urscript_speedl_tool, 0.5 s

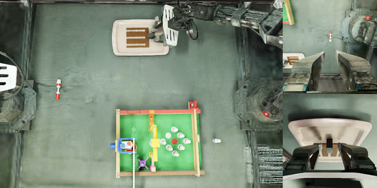R 59 834 389, -50 86 -1, 3 0 -100, 36. L -299 520 115, 1 100 1, -100 1 0, 20. Camera 858, 2 98 18, 100 -2 0

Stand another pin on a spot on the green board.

speedl(in_tool([-0.038, 0.033, -0.085, -0.03, -0.02, -0.09]), a=5) # right
rq_move(69) # right
speedl(in_tool([0.000, 0.000, 0.000, 0.00, 0.00, 0.00]), a=5) # left
rq_move(152) # left
